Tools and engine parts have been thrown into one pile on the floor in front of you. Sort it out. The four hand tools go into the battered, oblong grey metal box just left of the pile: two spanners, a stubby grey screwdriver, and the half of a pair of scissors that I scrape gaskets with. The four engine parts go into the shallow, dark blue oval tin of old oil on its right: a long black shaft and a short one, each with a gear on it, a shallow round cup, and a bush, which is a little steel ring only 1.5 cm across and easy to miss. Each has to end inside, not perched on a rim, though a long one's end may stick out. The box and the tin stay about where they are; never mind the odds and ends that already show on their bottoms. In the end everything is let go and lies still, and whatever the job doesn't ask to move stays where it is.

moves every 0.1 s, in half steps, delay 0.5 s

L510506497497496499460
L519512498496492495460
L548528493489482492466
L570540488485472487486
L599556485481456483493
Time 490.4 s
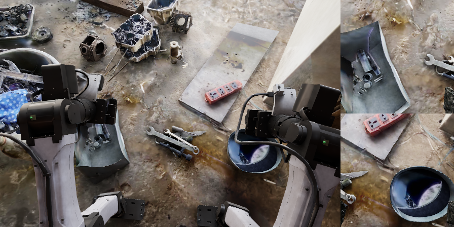C566 R569636303503586551600501494094 L451637310506588548600499490094

L609562483477440480500
L619570485475428481500
L621574488473418482500
L624582491472412484500
L624584489473410486500
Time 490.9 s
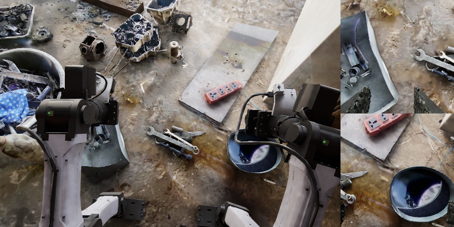C566 R569636303503586551600501494094 L463644308507592539600494497041

L625582488475410490500
L627582487474410493500
L625578486475412494500
L626566490478416495500
L613560490481426494500
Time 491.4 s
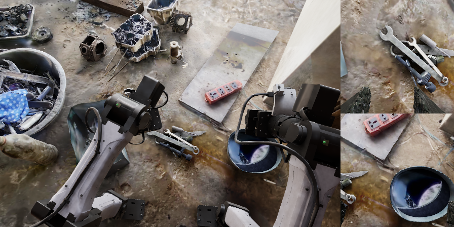C566 R569636303503586551600501494094 L492659304504597522593488534041

L598560486482436495500
L566564486485452496500
L546562489489464496500
L527554491492476497500
L512554488493486499500
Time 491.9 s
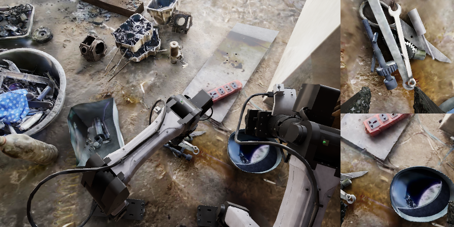C566 R569636303503586551600501494094 L518677302498600507569497573041

L505548487492492502500
L502538486493496503500
L503526488493498503500
L499520485493498503500
L498518481492500506500
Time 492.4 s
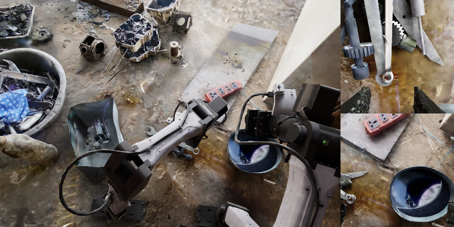C566 R569636303503586551600501494094 L527687302500600502552498586041

L495516480492500506500
L495514480492500506500
L494514483492500506500
L493514481492500506500
L493514481490500507500
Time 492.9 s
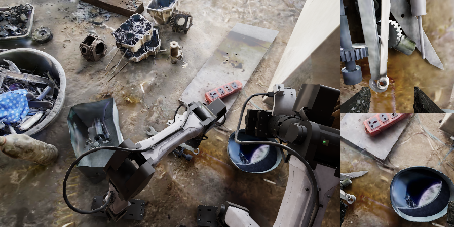C566 R569636303503586551600501494094 L528690303501600503550497586041

L493514481490500507500
L493514481490500507500
L493514481490500507500
L493514481492500506500
L492512484492500506500
L490506485494500505500
L489506487494500505500
L489506487494500505500
L489506487494500505500
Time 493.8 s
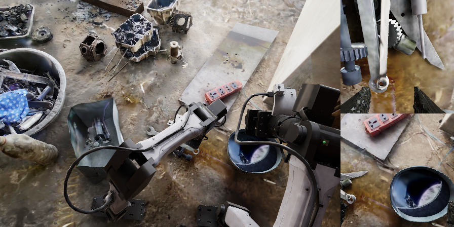C566 R569636303503586551600500494094 L528691303501600503550497586041

L489506487494500505500
L489506487494500505500
L489504487494500505500
L488504490495500504500
L491502491
L492502493
L493500495
L493500495
L493500495
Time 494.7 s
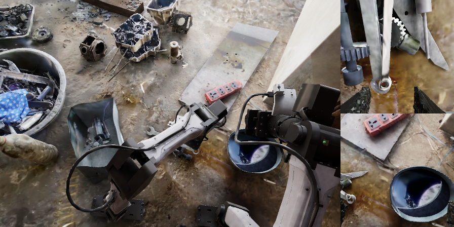C566 R569636303503586551600500494094 L528692302500600501550499586041

L493500495
L495498494
L496498495
L496498495
L496498495
L496498495
L496498495
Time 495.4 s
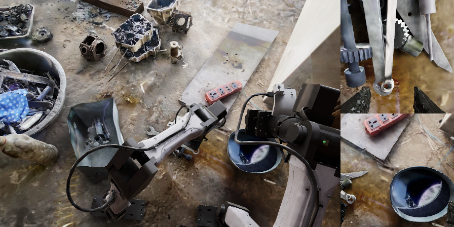C566 R569636303503586551600500494094 L528692301500600500550500586041

L496498497
L496498497
L499496498
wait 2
L500496500
hold
L502506499
L502518499
L504532498502502499500
L511542504
L519542511506502495500
L521540516507502492500
L522534518507502492500
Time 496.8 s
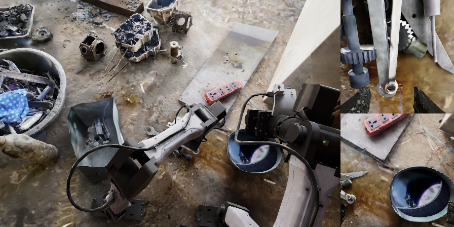C566 R569636303503586551600500494094 L526694300497600498550503586041

L522528518507502492500
L523520520506502490500
L519520517507502492500
L517518516505502493500
L517518516505500493500
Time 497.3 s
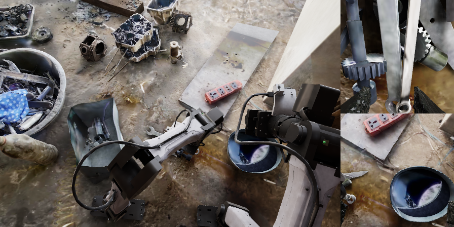C566 R569636303503586551600500494094 L525701298495600496551506586041

L514518515506500495500
L512518516506500495500
L512518516506502495500
L512518516507502497500
L511518517507502497500
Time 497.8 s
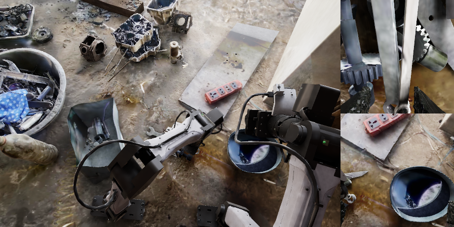C566 R569636303503586551600500494094 L526701298497600497551505586041

L511516517507500497500
L511516517507502497500
L509516518507502497500
L511516517507502497500
L511518517507500497500
